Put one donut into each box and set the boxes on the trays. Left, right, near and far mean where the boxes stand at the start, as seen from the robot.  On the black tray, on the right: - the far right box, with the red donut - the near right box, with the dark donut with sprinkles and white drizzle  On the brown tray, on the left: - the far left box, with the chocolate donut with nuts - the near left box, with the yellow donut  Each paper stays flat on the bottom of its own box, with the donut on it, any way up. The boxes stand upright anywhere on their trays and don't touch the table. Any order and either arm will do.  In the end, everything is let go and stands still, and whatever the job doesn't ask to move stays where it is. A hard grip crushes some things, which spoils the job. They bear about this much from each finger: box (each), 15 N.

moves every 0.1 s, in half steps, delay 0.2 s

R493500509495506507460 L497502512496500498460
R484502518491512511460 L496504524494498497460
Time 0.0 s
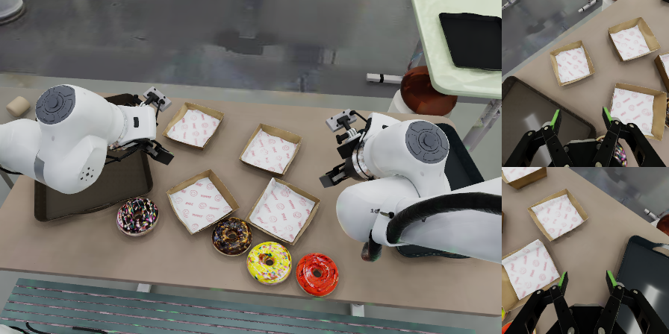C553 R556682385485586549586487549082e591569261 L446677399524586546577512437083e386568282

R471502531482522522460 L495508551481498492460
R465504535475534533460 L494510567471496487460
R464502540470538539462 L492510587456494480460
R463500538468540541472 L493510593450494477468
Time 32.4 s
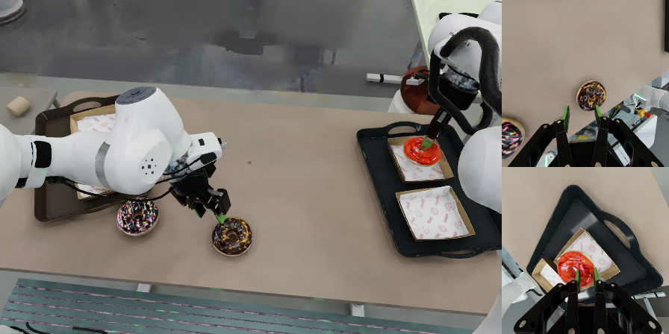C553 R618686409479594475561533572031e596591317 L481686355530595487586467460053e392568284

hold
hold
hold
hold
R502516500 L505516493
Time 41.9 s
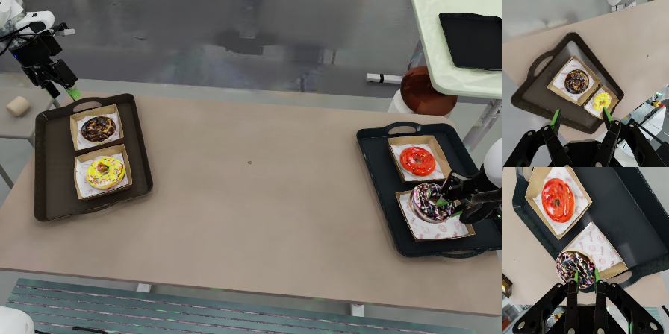C553 R616684359472594518579533448034e604572244 L385666430530594486586467460083e384579323

R504502504
hold
hold
R498514500500498500490
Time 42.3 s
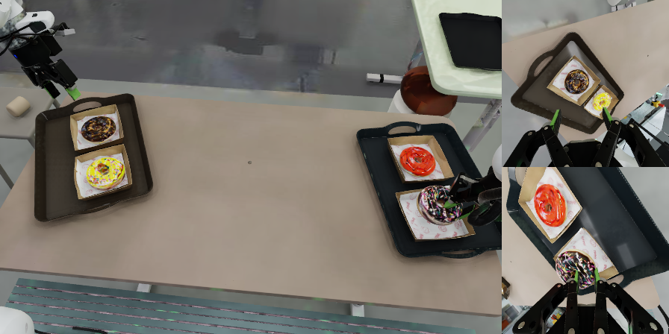C553 R618685359473595518579533448034e604571246 L385666430530594486586467460083e384579323

R496530500500496500490
R498546500
R500546502
R500534502
R500522502
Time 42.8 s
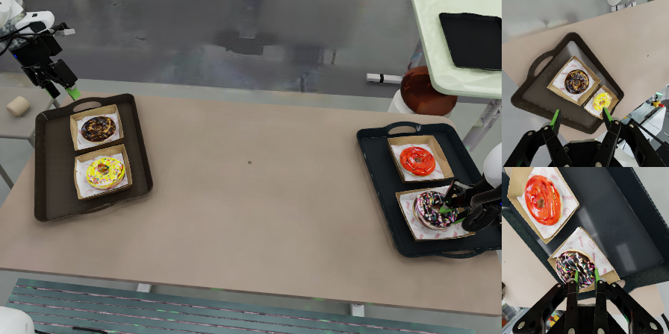C553 R617692358472595517580532449034e604571250 L385666430530594486586467460083e384579323

R500510502502500500514
R500502502502500500510
R502484500500500500510
R504470498
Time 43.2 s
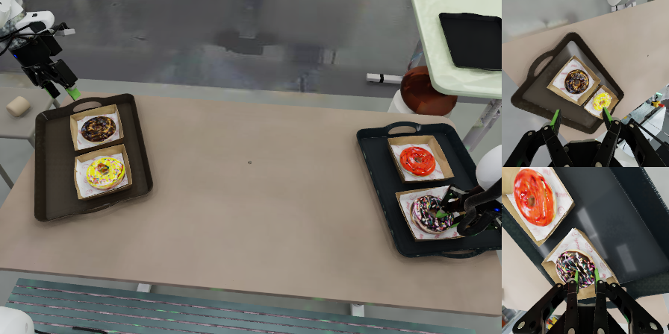C553 R618696359473595517580532449039e604571252 L385666430530594486586467460083e384579323

R507432487
R506406481
R501390470500500500539
R495396464500500500539
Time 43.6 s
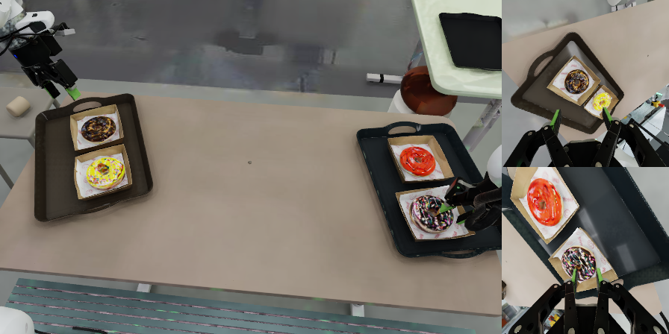C553 R618686358472594517580533449043e604572246 L385666430530594486586467460083e384579323

R493428473500500498537
R496452482498500498527
R499484492498500498517
R502494498500500500507
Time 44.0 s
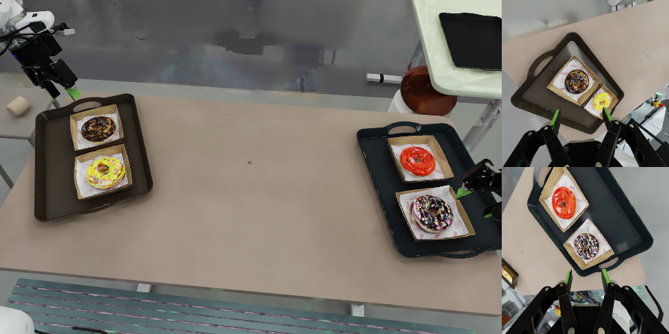C553 R617667352472594518580533449070e601576230 L385666430530594486586467460083e384579323

hold
hold
hold
hold
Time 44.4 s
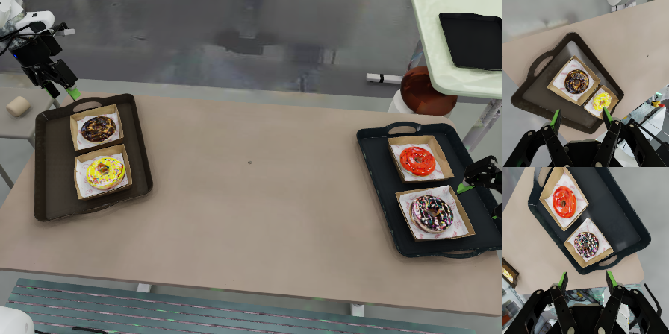C553 R618666352472594517580533449083e601576229 L385666430530594486586467460083e384579323

hold
hold
hold
hold
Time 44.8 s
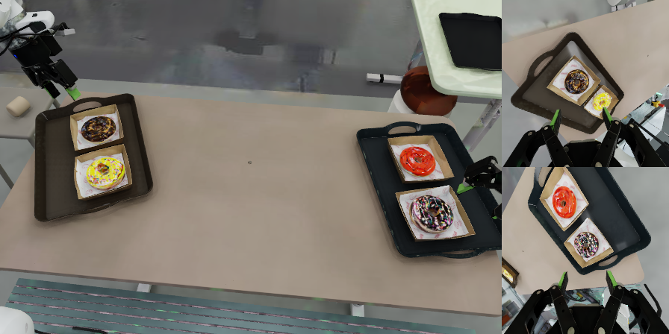C553 R618666352472594518580533449083e601576229 L385666430530594486586467460083e384579323

hold
hold
hold
hold
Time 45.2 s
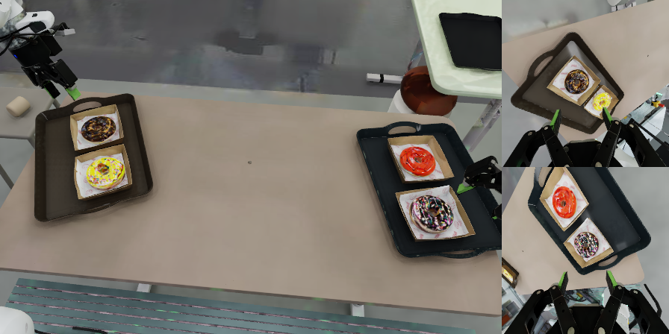C553 R618666352472594518580533449083e601576229 L385666430530594486586467460083e384579323

hold
hold
hold
hold
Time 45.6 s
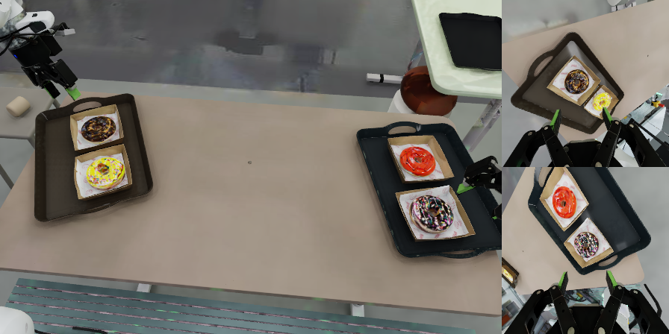C553 R618666352472594518580533449083e601576229 L385666430530594486586467460083e384579323

done
